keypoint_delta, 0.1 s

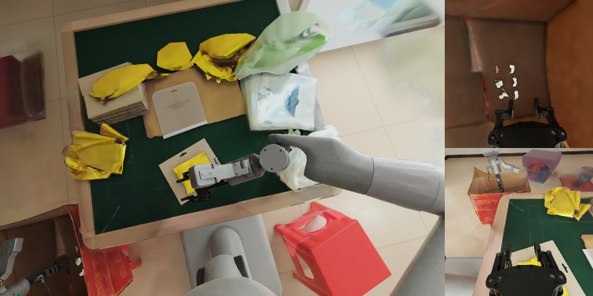R -105 540 -9, -87 42 -27, -30 1 96, 43. L -605 774 -284, -2 99 10, 94 -2 35, 38. Camera 703, -1 98 19, 100 1 0

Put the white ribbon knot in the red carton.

R500500500501500496499500504 L498473498512498503504503500
